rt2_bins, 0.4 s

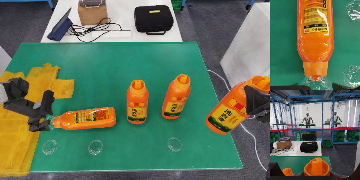R 360 -409 374, 99 9 12, 9 -100 -2, 49. L 403 292 46, 8 -49 -87, -99 -14 -1, 74. Camera 108 -92 715, 58 0 -81, 2 -100 1

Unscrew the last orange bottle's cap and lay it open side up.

0 128 128 128 128 128 128 230 128 128 128 128 129 126 0
